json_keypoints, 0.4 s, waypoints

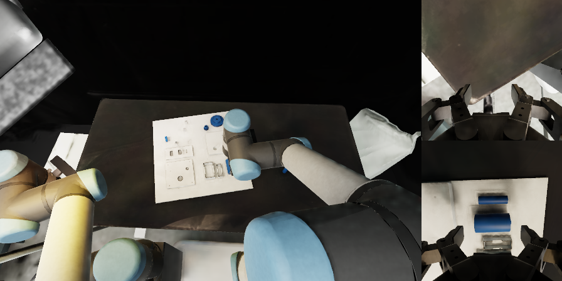R 355 -59 65, 0 0 -100, -99 -14 0, 80. L 180 469 143, 0 0 -100, -58 -81 0, 58. Camera -16 2 894, 49 2 -87, 2 -100 -2
{"right": {"points": [355.1, -59.0, 184.7, 404.4, -52.3, 64.6, 305.4, -66.0, 64.9]}, "left": {"points": [179.7, 469.3, 262.8, 157.2, 437.2, 142.9, 202.6, 500.6, 142.8]}}

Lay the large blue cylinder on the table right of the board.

{"right": {"points": [355.0, -58.6, 144.7, 403.5, -50.1, 24.5, 305.4, -67.2, 24.9]}, "left": {"points": [179.9, 469.4, 262.9, 157.3, 437.4, 143.0, 202.4, 500.5, 142.8]}}
